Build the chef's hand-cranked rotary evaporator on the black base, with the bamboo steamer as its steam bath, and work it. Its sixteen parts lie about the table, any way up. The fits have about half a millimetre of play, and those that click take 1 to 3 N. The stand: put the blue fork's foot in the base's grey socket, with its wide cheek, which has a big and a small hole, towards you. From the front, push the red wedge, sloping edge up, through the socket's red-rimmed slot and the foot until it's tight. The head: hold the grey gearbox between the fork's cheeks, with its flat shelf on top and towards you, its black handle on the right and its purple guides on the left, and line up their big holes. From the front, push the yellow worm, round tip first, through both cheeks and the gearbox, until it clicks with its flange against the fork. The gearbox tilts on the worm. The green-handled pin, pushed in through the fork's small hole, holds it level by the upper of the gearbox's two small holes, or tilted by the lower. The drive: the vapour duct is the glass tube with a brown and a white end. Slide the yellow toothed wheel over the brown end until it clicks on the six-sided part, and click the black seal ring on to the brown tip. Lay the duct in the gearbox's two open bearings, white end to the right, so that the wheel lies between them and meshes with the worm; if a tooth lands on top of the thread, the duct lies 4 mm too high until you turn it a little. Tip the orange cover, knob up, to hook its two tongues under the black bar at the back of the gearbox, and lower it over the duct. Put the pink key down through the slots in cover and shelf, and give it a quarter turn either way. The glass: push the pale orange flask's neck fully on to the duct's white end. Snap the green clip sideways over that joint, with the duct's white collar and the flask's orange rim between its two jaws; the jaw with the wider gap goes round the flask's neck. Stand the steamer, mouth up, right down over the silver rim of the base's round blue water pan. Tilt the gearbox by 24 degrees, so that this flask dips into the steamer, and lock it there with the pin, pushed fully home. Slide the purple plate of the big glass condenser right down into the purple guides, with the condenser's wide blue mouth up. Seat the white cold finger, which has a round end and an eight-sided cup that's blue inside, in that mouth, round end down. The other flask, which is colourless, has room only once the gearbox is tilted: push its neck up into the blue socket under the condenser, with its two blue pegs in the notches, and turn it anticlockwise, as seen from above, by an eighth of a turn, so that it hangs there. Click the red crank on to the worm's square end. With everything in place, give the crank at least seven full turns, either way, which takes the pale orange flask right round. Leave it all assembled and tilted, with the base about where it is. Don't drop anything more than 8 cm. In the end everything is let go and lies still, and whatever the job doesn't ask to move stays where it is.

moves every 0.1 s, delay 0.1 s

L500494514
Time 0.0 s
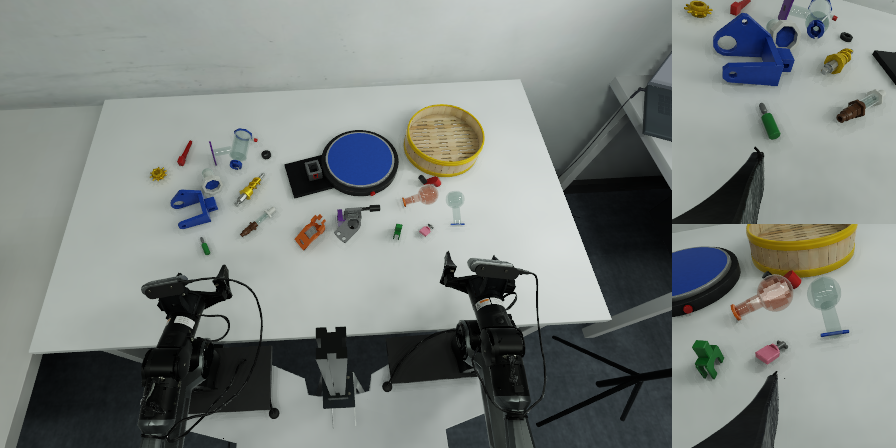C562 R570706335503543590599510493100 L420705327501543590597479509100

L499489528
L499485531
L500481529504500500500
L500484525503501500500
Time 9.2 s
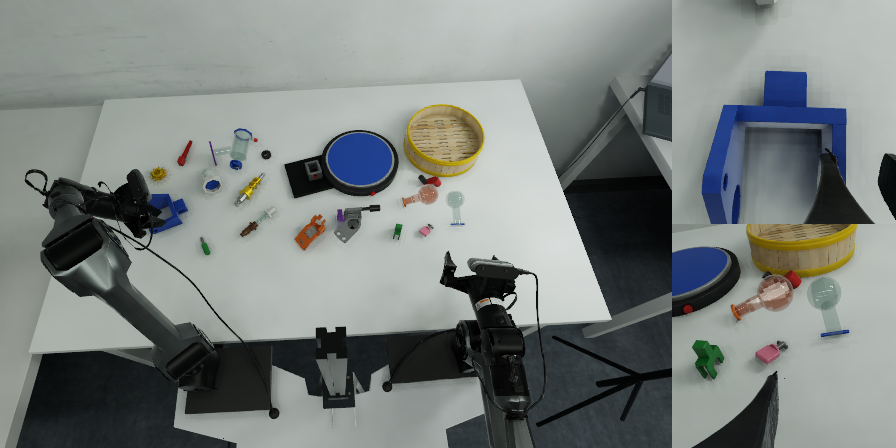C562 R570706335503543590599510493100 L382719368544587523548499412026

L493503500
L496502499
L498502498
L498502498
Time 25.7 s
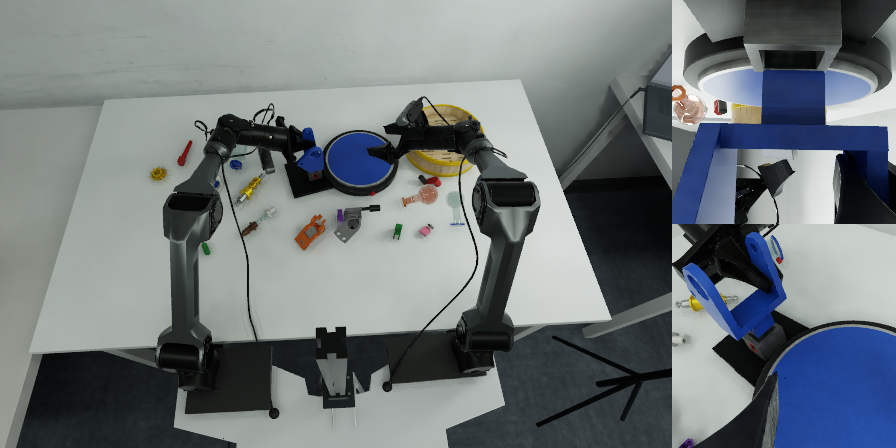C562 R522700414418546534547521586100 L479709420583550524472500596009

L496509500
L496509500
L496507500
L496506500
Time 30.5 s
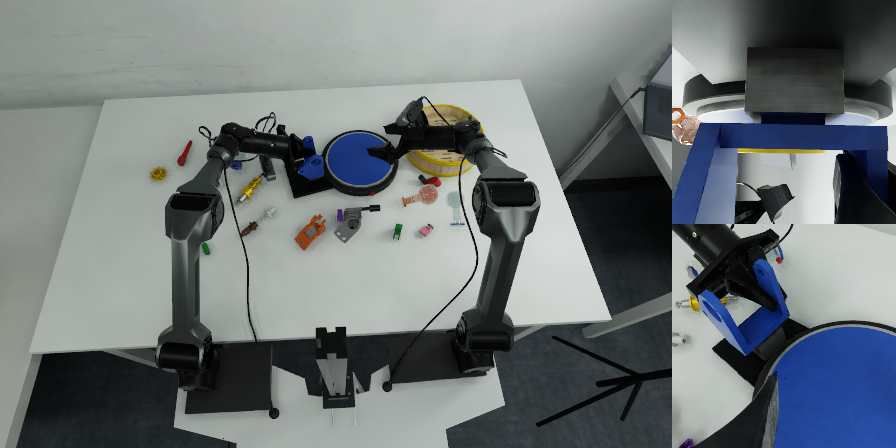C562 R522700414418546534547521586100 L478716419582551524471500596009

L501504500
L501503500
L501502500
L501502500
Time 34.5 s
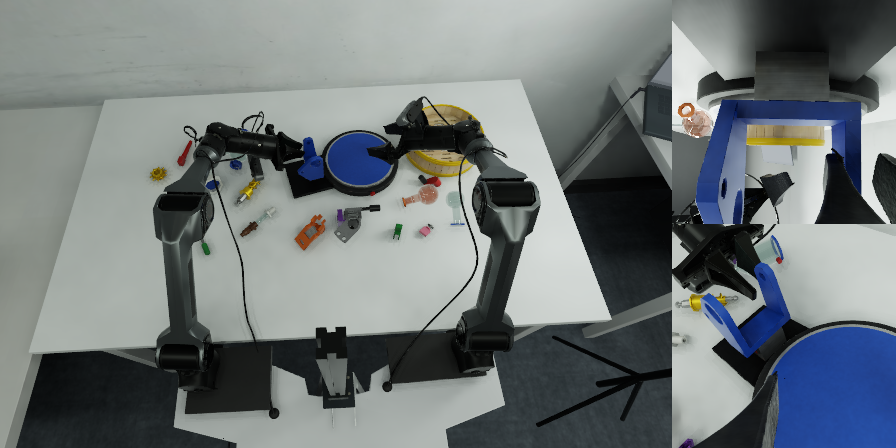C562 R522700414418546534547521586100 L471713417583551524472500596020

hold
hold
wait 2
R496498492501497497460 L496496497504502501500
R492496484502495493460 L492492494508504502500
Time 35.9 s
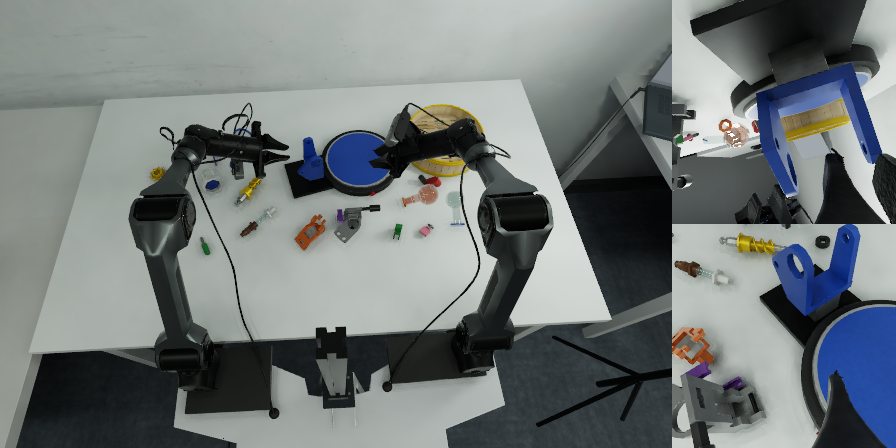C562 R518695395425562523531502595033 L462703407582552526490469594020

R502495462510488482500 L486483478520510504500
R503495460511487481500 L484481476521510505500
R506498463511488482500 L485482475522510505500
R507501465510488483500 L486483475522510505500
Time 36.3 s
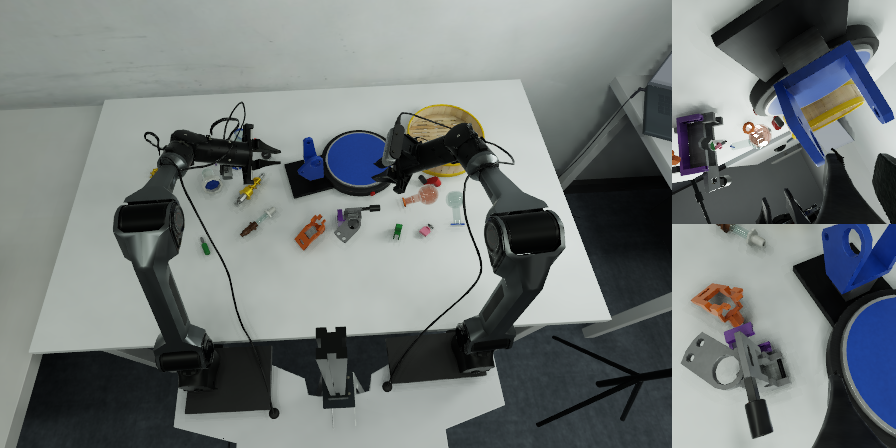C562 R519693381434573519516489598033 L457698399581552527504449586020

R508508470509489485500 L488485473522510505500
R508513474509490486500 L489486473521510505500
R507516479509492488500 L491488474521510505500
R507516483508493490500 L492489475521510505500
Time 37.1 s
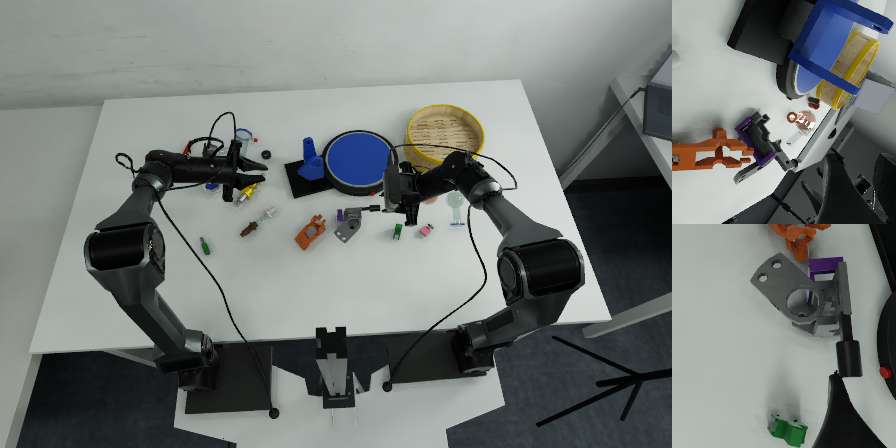C562 R524701366447583518495475597033 L452691384581550530531419550020

R501500502503499498500 L510496502521511504500
R501499502503499498500 L510496502521511504500
R500498502503499498500 L511496503521511504500
R500498502503500499500 L512496503521511504500
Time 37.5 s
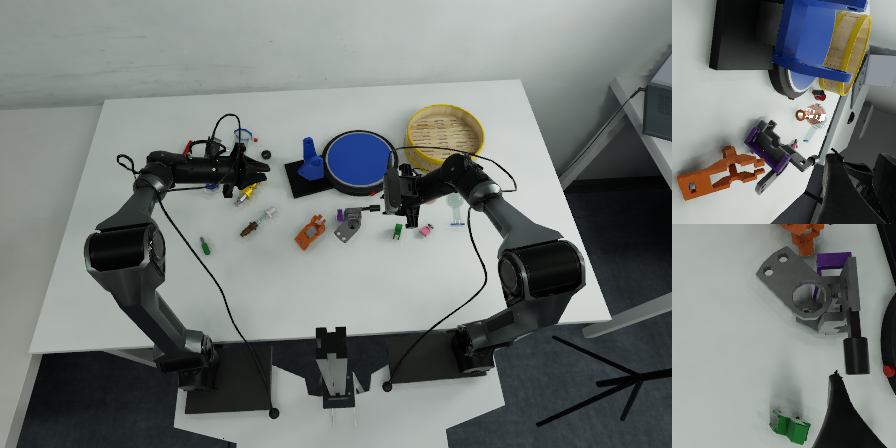C562 R524701366447583519493474596033 L454690384582548530541413527020

R500499502 L512496504521511505500
L512497504520511505500
L511497505520510505500
L511496506521510504500
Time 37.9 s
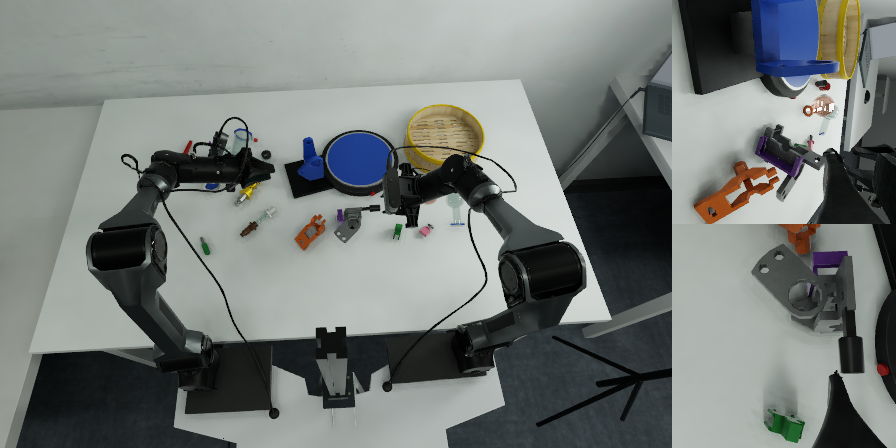C562 R524701366448583520494472596033 L457690384583547529549413502020

L510496506521510504500
L511496506521510504500
L511497506521509504500
L511497507521509504500
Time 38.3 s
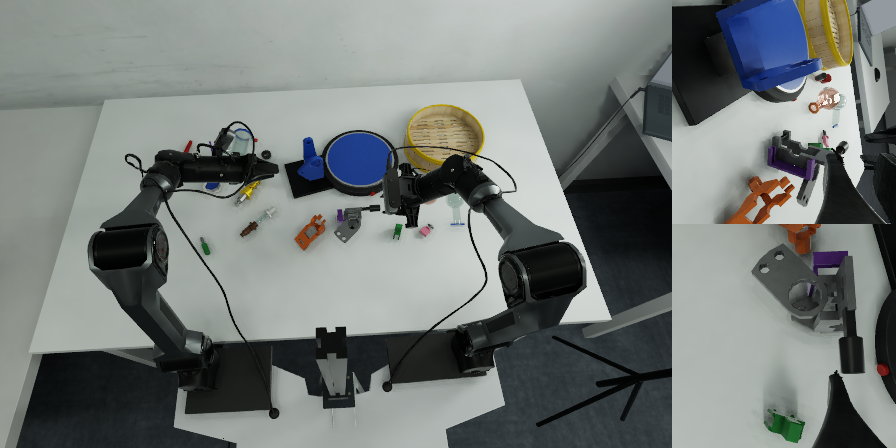C562 R524701366448583520493472596033 L460688384584546529552418477020

L510497507520509504500
L510498506520509504500
L510498506519509504500
L511498506519509504500
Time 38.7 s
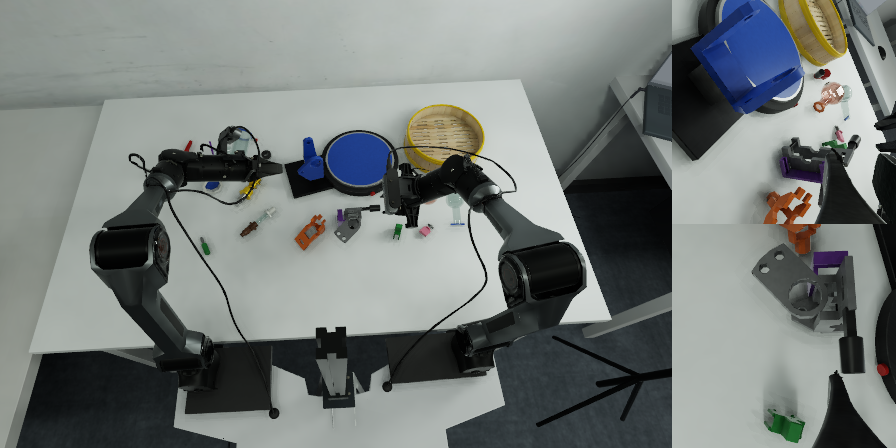C562 R524701366448583521493472596033 L462688384585544529553427457020

L511498506519508503500
L511498506519508503500
L510499506518507503500
L510500506517507503500
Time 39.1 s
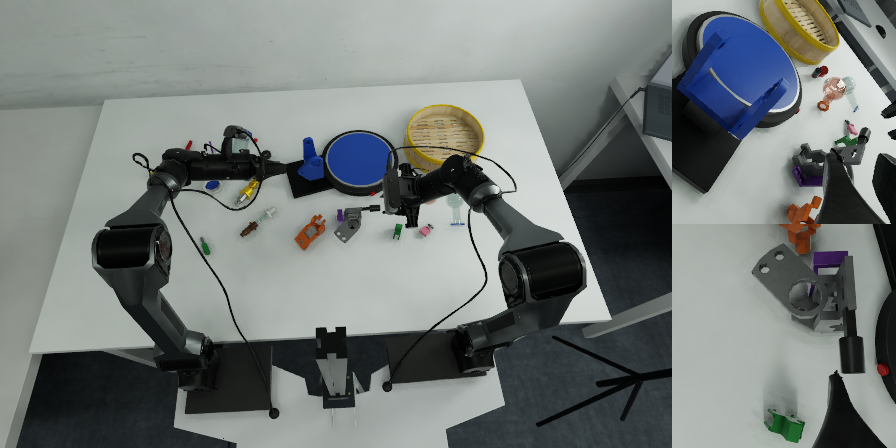C562 R524701366448583521493472596033 L464687384586543529551440438020

L510500506517507503500
L510499505516507503500
L509499505516507503500
L509498505516507503500
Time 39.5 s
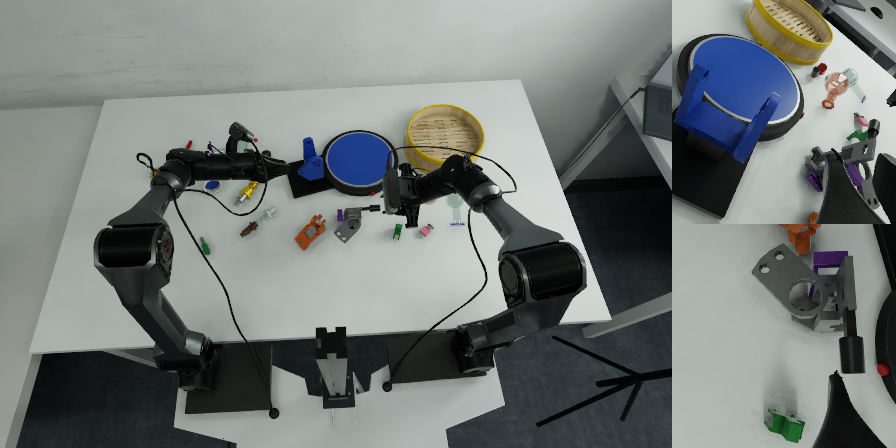C562 R524701366448583521493472596033 L466686385586542528546457422020

L507499506511504502500
L506500506506502500500
L505500506
L504501506
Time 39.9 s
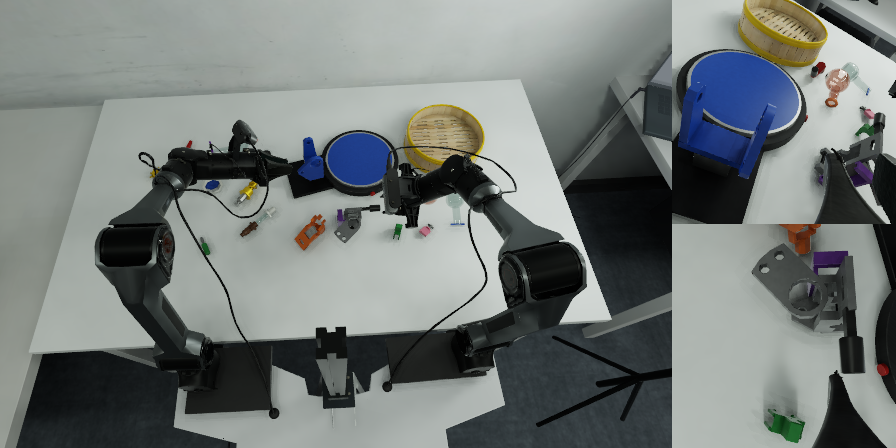C562 R524701366448583521493472596033 L467686385587541528543466417020

L504500505
L504500505
L503500504
L502501503
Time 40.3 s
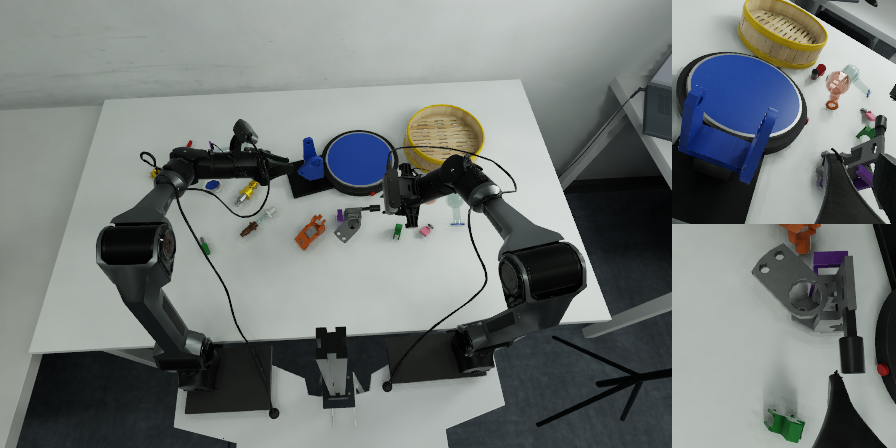C562 R524701366448583521493472596033 L468686386587540528543465417020

L501501501
L500500500
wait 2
R495508503
R491514505
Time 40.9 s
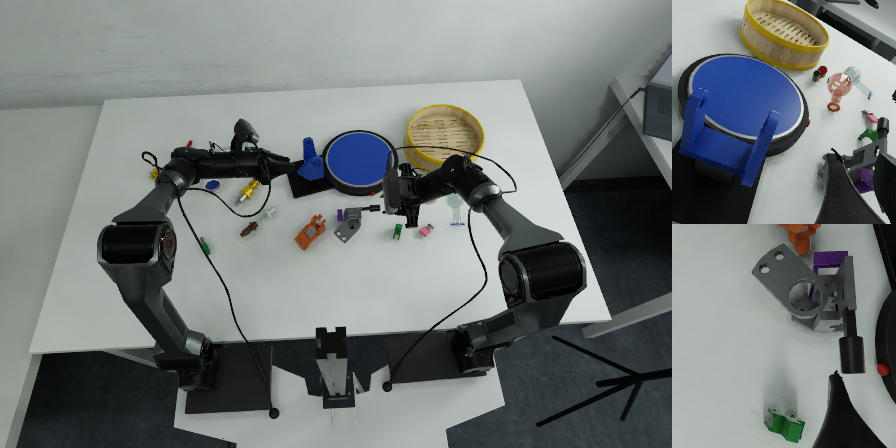C562 R524701366448583521493472596033 L468686386587540528543465417020

R489518506
R490519506
R491518505
R493515504
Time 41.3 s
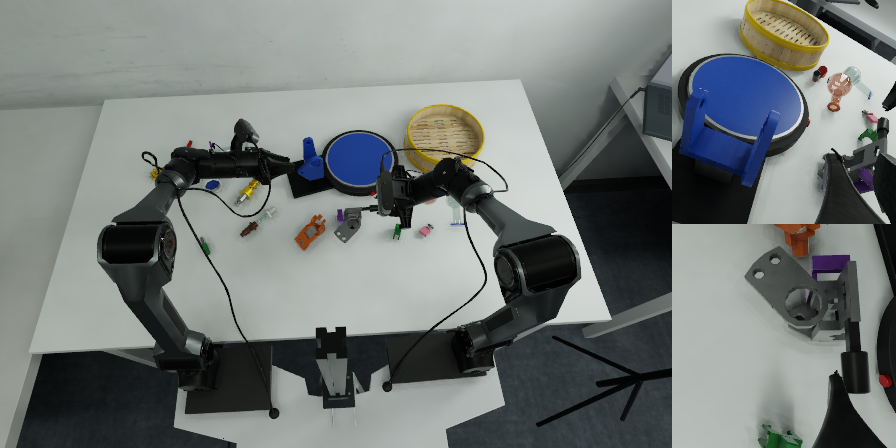C562 R520705368448582522494471595033 L468686386587540528543465417020

R494514503
R495513502
R497510501
R497510501
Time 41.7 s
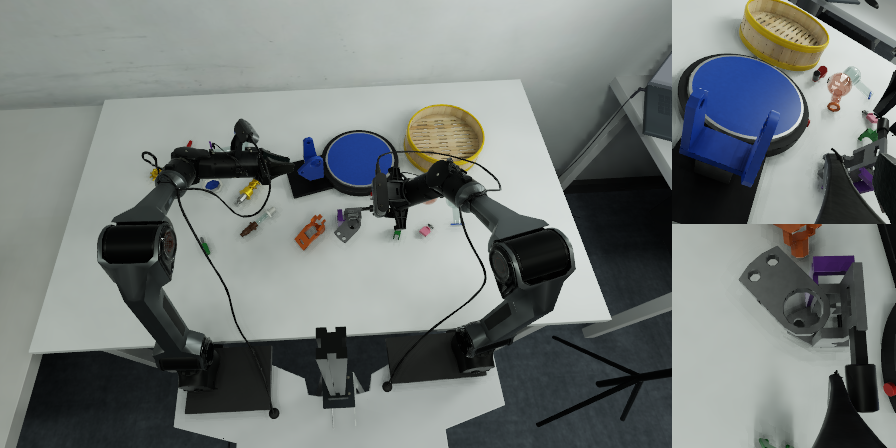C562 R518708369448582522494471595033 L468686386587540528543465417020

R496511501
R496511501
R497509500
R499507500
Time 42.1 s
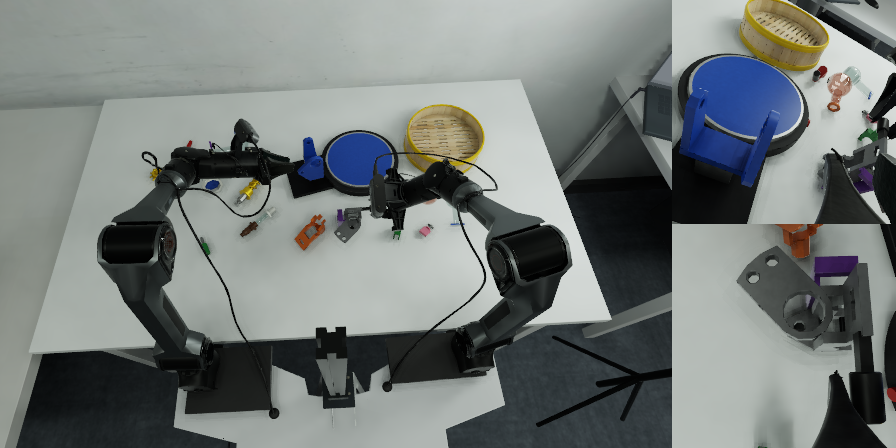C562 R517709369448582522494471595033 L468686386587540528543465417020

R500506500
R500505499
R500504500
R500502500
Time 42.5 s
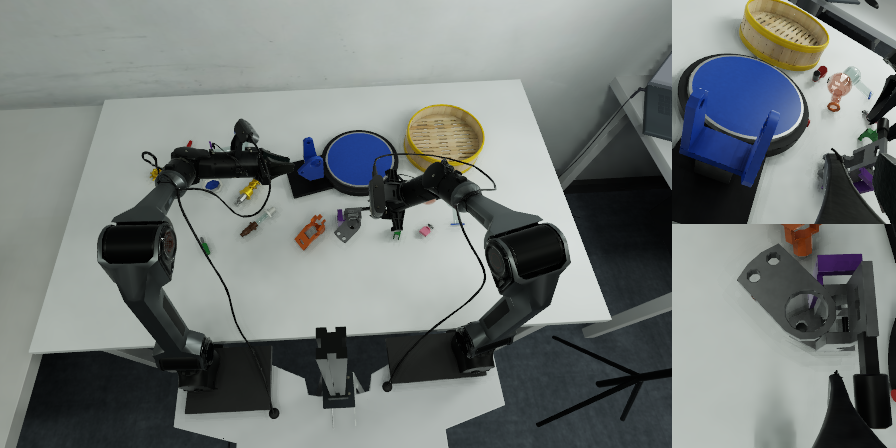C562 R517710369448583521493472596033 L468686386587540528543465417020

hold
hold
hold
hold
R500500500500499500473
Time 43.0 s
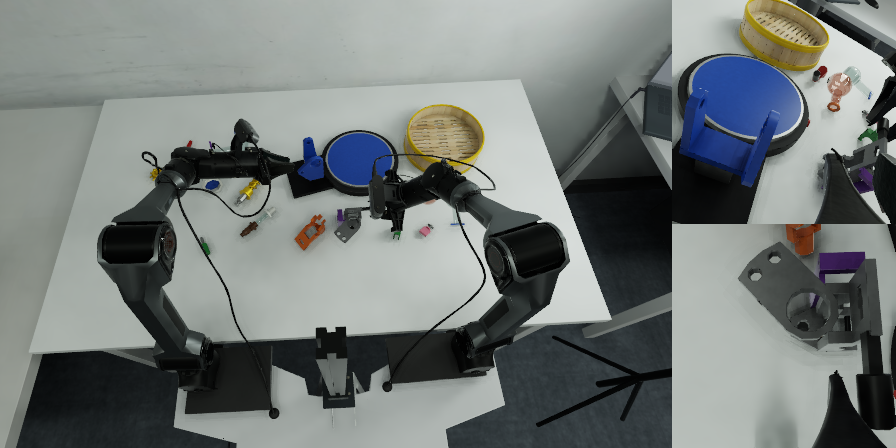C562 R517711369448583521493472596033 L468686386587540528543465417020

R500500500500499500474
R500500500500499500487
R500500501500500500491
R500499501500500500491
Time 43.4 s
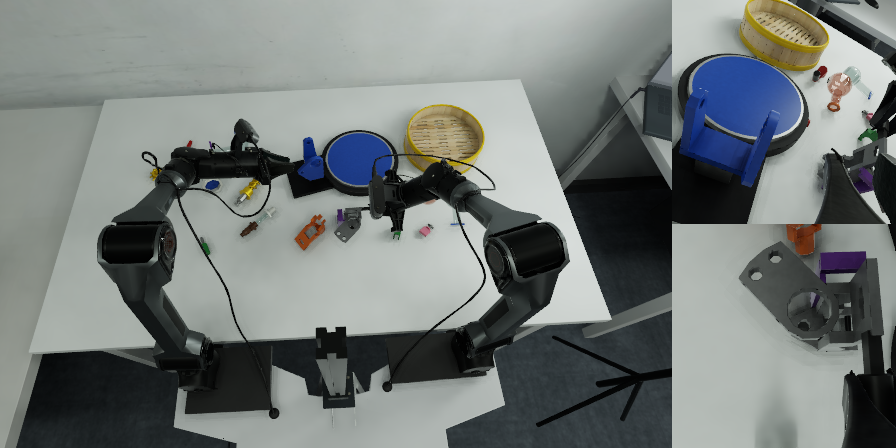C562 R517711369448583521493472596016 L468686386587540528543465417020

R500499501500500500491
R499495500
R499491500
R500482499
R500473499
R500476498
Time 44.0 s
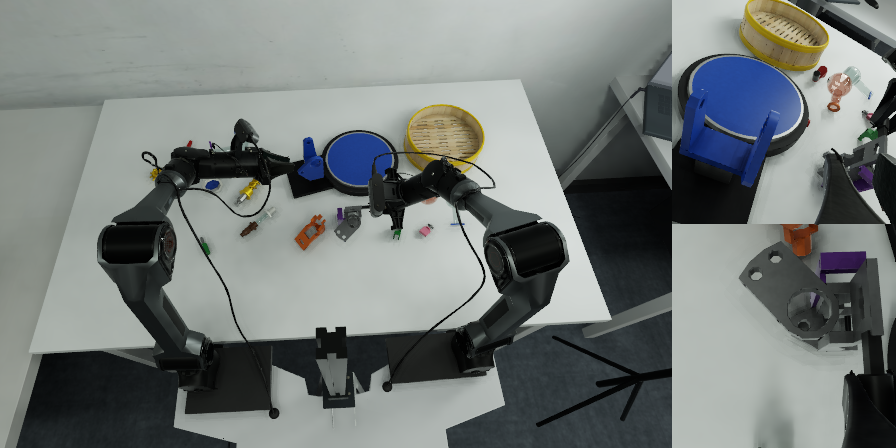C562 R517708370448583520493473596016 L468686386587540528543466417020

R500483498
R501490498
R501493499
R500492499
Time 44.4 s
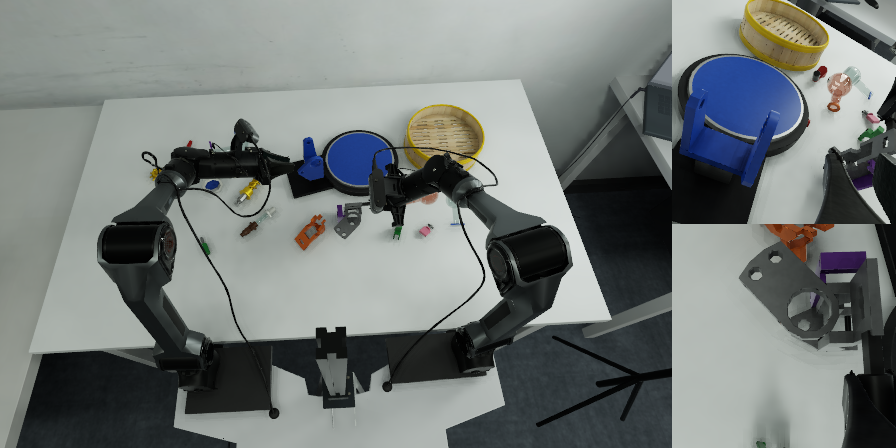C562 R517706369448583520493473596016 L468686386587540528543466417020

R500494500
R500496500
hold
hold
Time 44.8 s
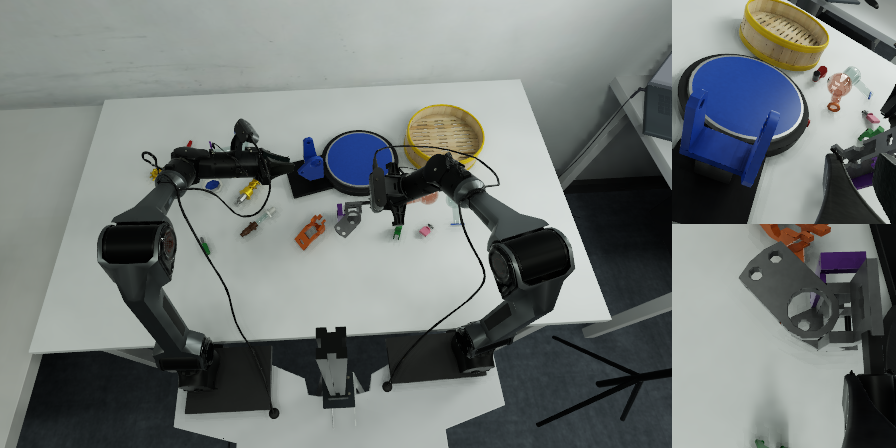C562 R517704369448583520493472596016 L468686386587540528543466417020

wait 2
R497491492500498500490 L491493503502498501500
R494483483500497500490 L482487505503497502500
R490471469500494500490 L470477507505494504500
R487464459499492499490 L461470509507493506500
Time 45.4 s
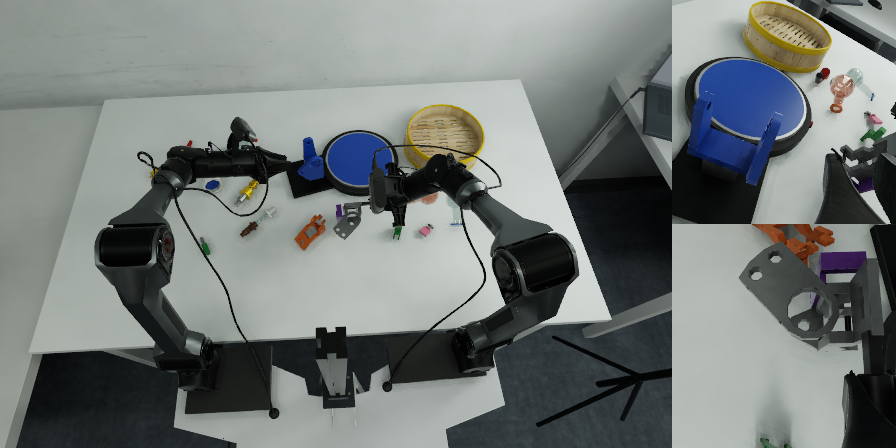C562 R516700366448583520491471595016 L465684387586541531545468417020

R476472465499491499490 L463469507507493506500
R467483475499492499490 L467473505506494506500
R462492485499493499490 L473478503505495505500
R460496490500493500490 L476481502504496504500
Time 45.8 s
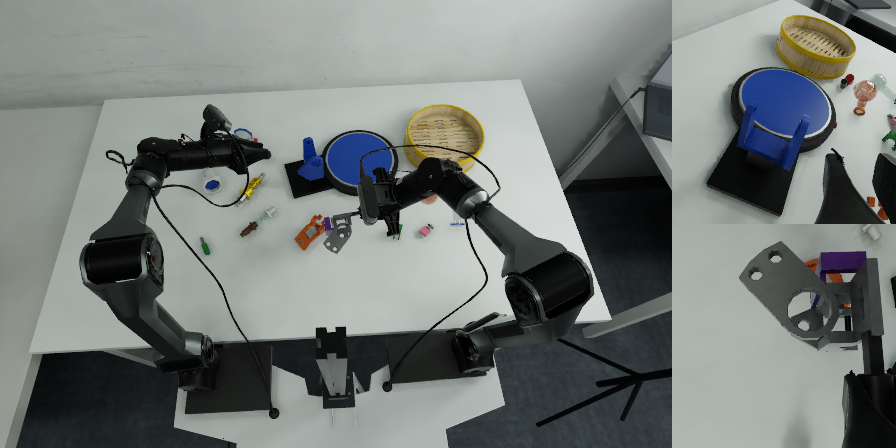C562 R507690354446583513479472594016 L453674388580544542555477419020

R459501492500493500490 L479483502504496504500
R458504493500494500490 L480484501503496504500
R457506495500495500490 L483486501503497504500
R456506496500495500490 L485488501503497503500
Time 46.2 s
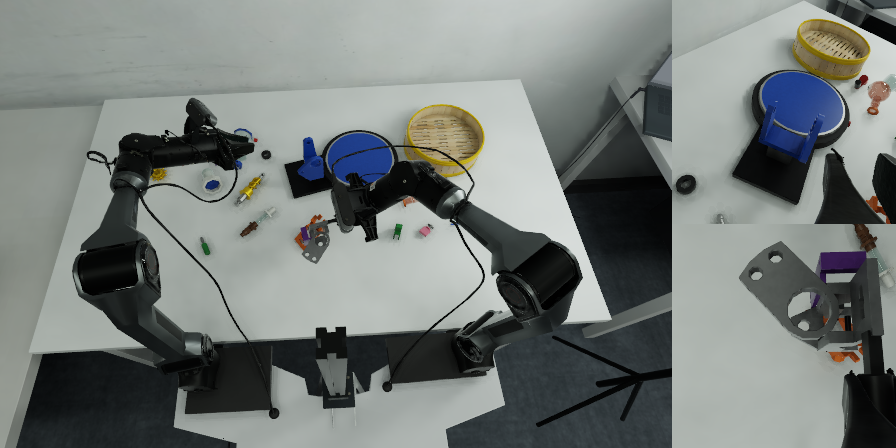C562 R493690350445583508471472592016 L446669388576545547559482421020

R456507496500495500490 L486489501503497503500
R456511500501496500490 L488490501502497502500
R456515504501497501490 L489490500502498502500
R458517507 L490491500502498502500
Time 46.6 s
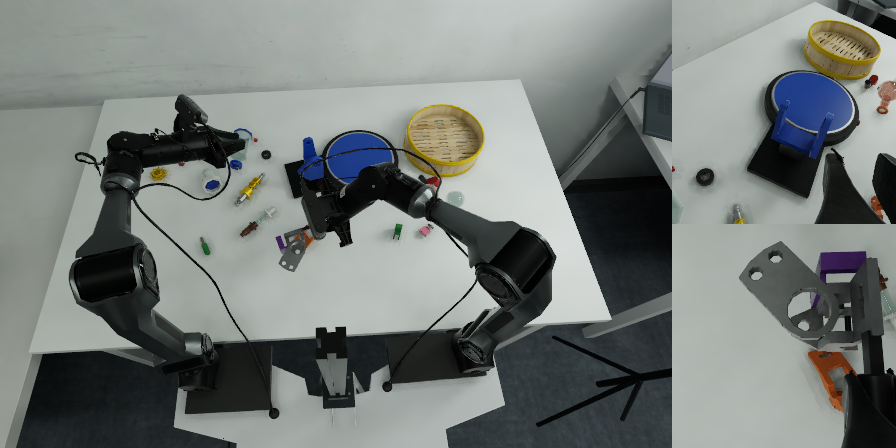C562 R479692347445583504465473589016 L442666388573546550562485423020

R458519507501498501490 L493494501
R458520507 L495496501
R462519506501498501490 L497497502
R467520505 L498497501
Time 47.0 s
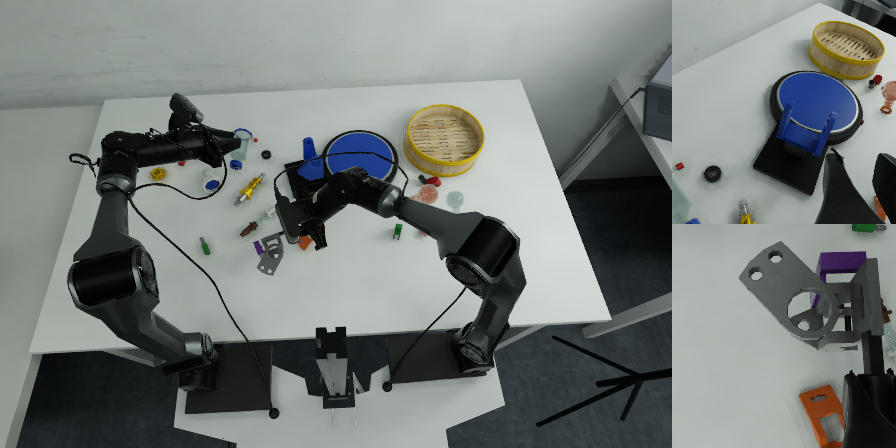C562 R466698347445583502462473588016 L441666388573546551563486423020

R471519504501499501490 L498497501
R475518503 L498497501
R483514503 L499498501
R488513503
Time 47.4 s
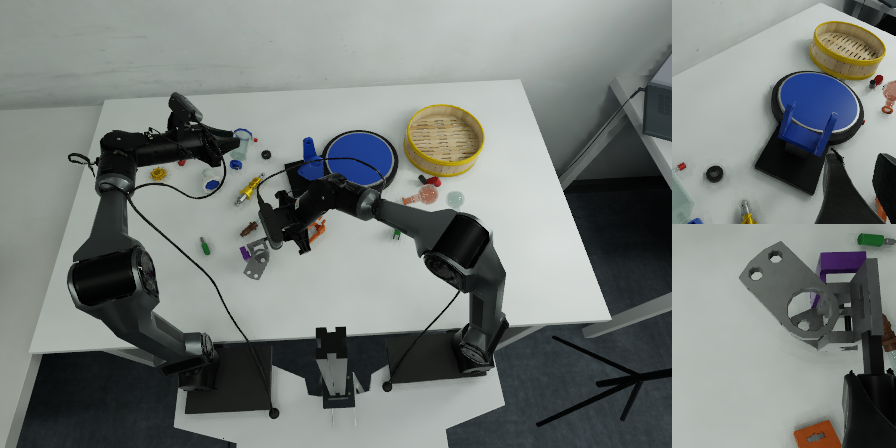C562 R459703347445583501460473588016 L441665388572546551563487423020

R490513504
R491514504
R492513503
R493512503501500501490
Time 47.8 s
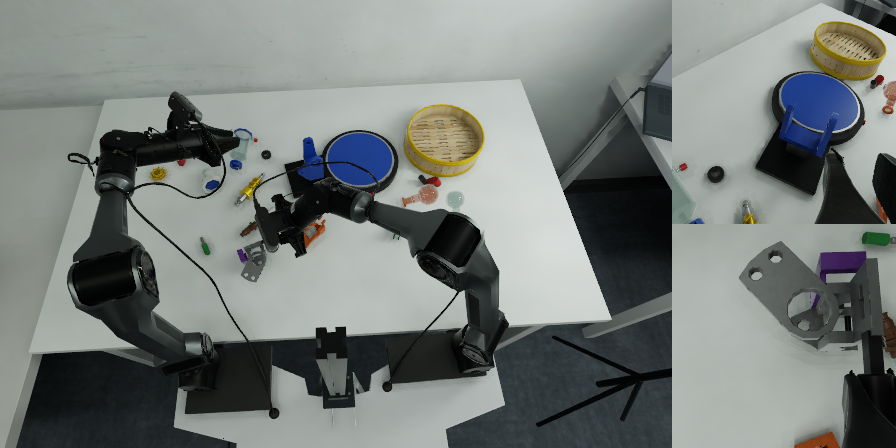C562 R457706347445583502461472588016 L441665388572547551563487423020

R495512502
R496514501
R497514501
R497512500
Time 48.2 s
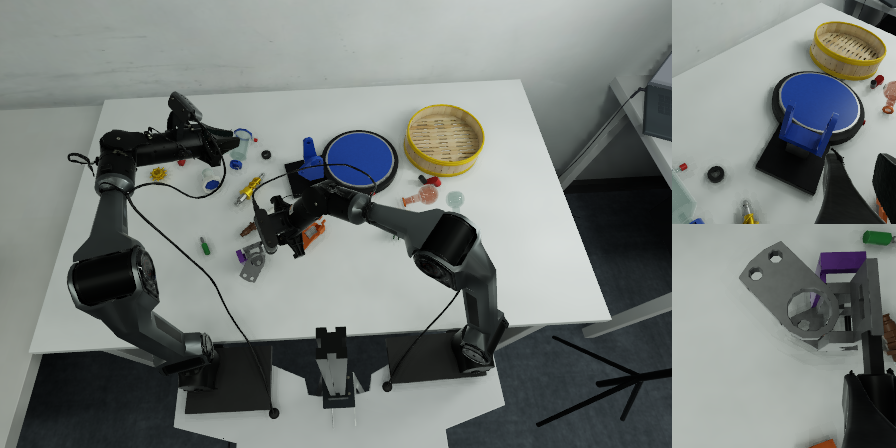C562 R456708347444583502461472587016 L441665388572547551563487423020

R498510501
R498507501
R498507501
R498507501
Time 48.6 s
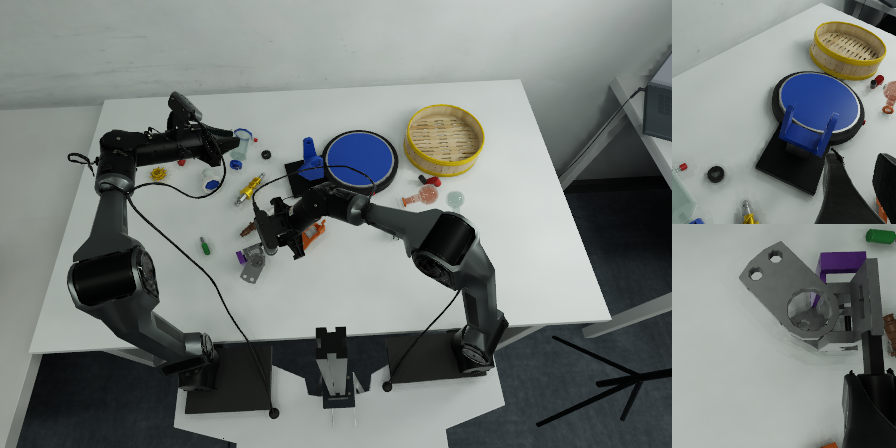C562 R456709347444583502461471587016 L441665388572547551563487423020

R498507501
R499506500
R499503500
hold
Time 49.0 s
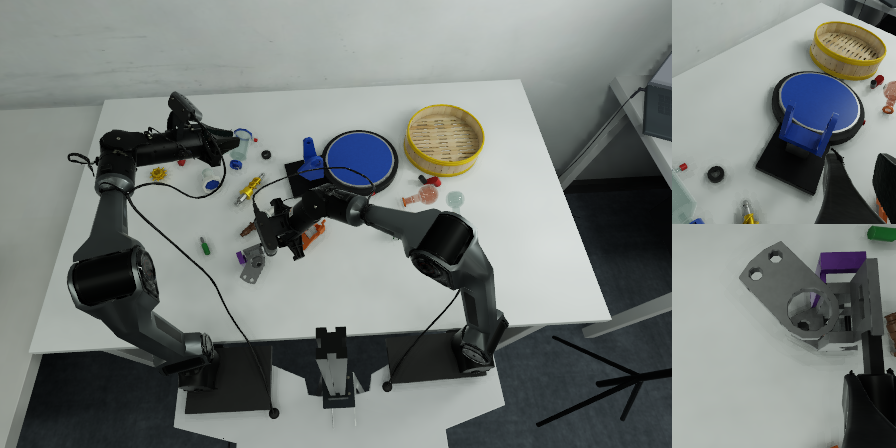C562 R456710347444583502461471588016 L441665388572547551563487423020

hold
hold
hold
R500499500500500500517
R500500500500500500517
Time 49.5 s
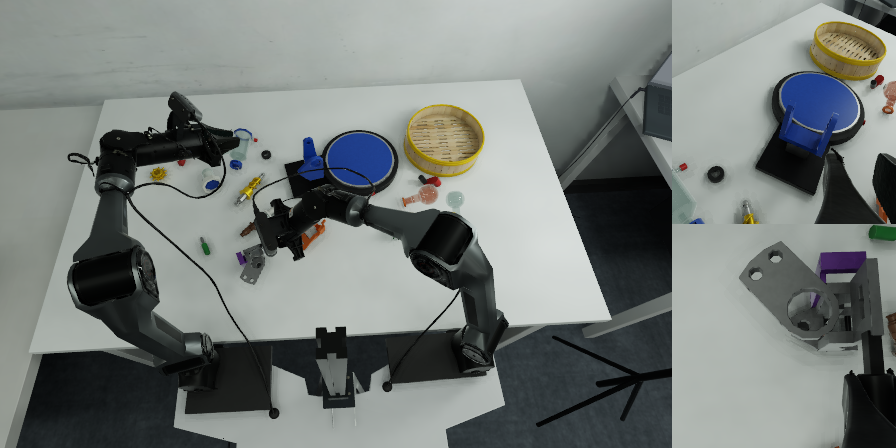C562 R456711347444583502461472588019 L441665388572547551563487423020

R500500500500500500512
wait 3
R504496500
R508493501
R515483500
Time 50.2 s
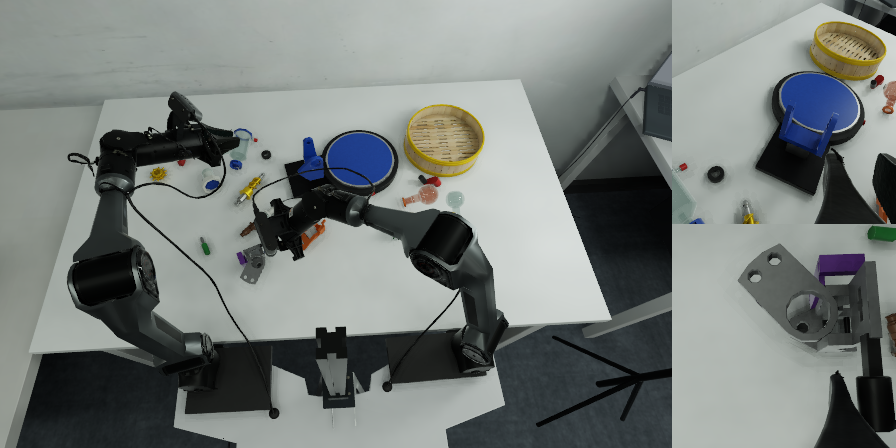C562 R456710347444583502461471588031 L441665388572547551563487423020

R520474497
R518479498
R513489499
R509499499
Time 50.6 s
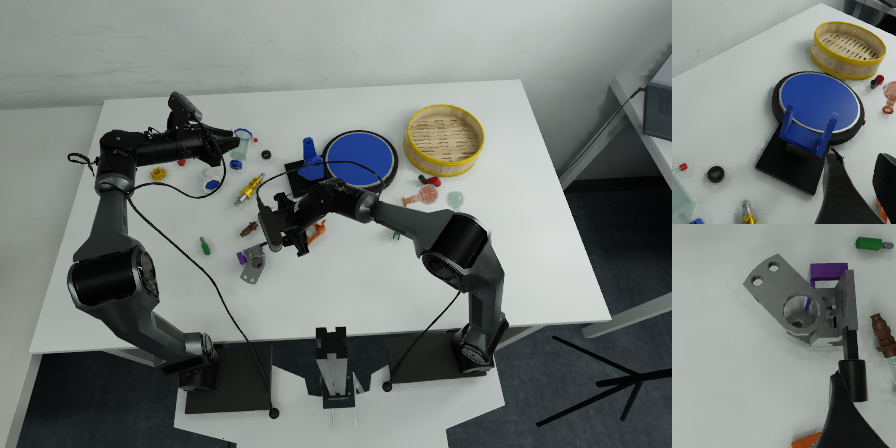C562 R459703347442582502461470587031 L441665388572547551563487423020

R507502499499500497500
R507501500
R506500500
R504499501
